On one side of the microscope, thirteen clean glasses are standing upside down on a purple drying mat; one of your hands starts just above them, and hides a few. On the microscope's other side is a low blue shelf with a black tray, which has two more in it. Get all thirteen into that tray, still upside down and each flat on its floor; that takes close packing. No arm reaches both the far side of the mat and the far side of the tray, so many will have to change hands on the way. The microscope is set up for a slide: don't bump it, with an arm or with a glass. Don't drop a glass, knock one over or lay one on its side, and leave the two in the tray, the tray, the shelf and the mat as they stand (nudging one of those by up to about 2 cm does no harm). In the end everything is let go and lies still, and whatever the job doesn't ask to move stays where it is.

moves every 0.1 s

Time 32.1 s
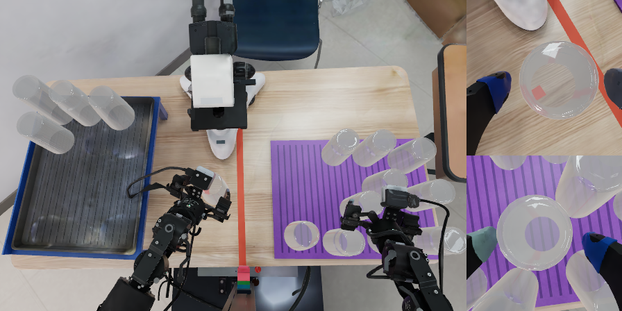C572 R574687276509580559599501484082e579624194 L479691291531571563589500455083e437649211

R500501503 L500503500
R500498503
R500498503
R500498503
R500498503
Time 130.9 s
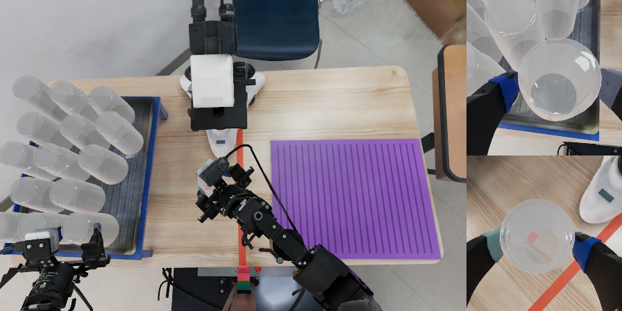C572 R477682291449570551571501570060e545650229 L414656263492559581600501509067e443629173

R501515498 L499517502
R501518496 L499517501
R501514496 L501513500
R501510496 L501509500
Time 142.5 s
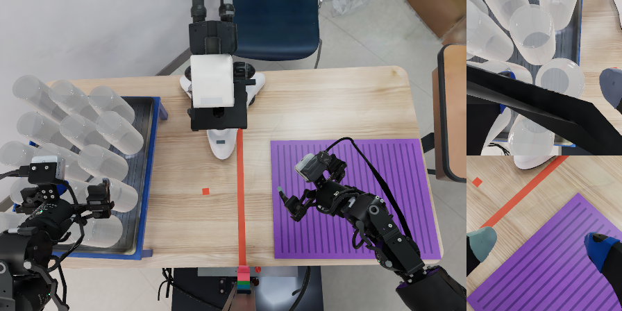C572 R527674291449570551571500571086e580630218 L421643283498576565600500503075e414628202

L501491499e492487500
L500498498
L501502498
L502502499
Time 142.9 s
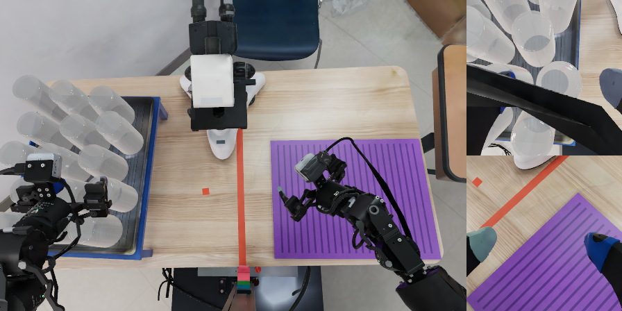C572 R527674291449570551571500571086e580630218 L421641283497576565600501503075e412625202

L502502499
L501502499
L501501499
hold
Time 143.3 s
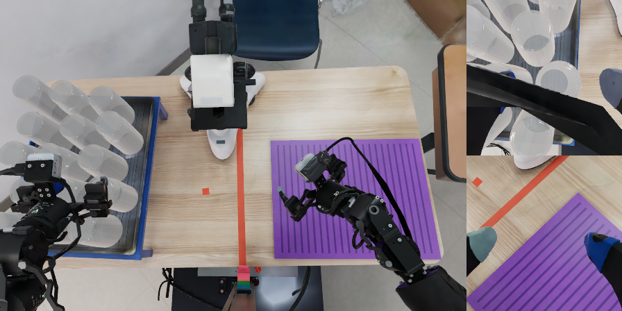C572 R527674291449570551571500571086e580630218 L421641283498576565600501503075e412625202

hold
hold
hold
hold
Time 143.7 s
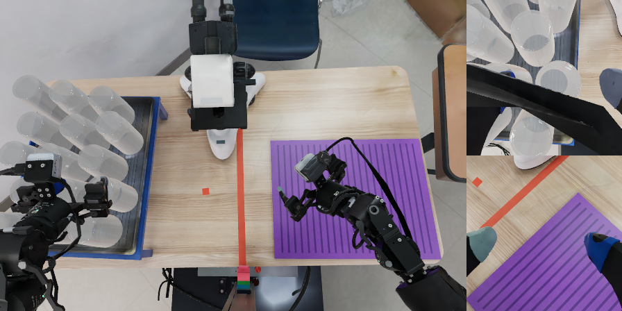C572 R527674291449570551571500571086e580630218 L421641283498576565600501503075e412625202

hold
hold
hold
hold
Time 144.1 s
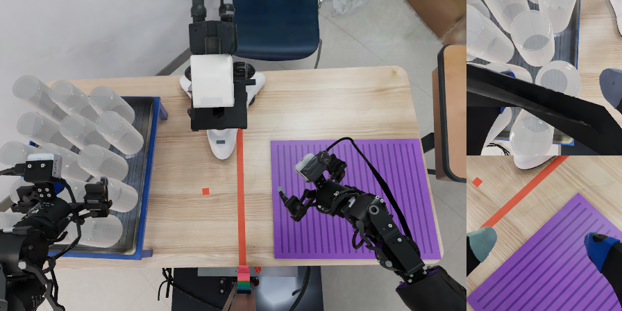C572 R527674291449570551571500571086e580630218 L421641283498576565600501503075e412625202

hold
hold
hold
hold
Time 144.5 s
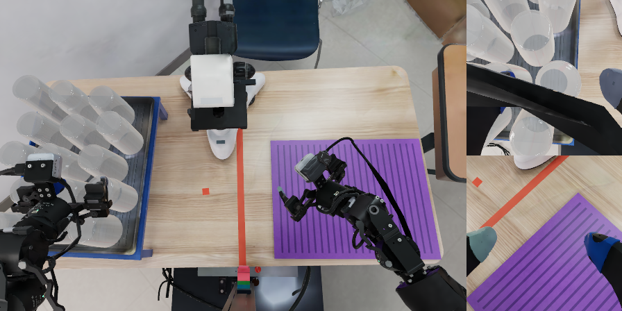C572 R527674291449570551571500571086e580630218 L421641283498576565600501503075e412625202

done
